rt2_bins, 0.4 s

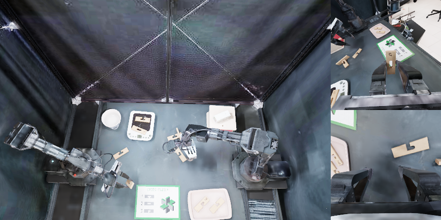R 61 -119 94, -33 -3 -94, 91 23 -33, 49. L -95 185 136, -30 -82 -49, -90 42 -15, 28. Camera -222 7 1257, 43 0 -90, 2 -100 1

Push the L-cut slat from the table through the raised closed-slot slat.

0 138 138 124 137 123 184 58 128 128 128 128 127 127 255
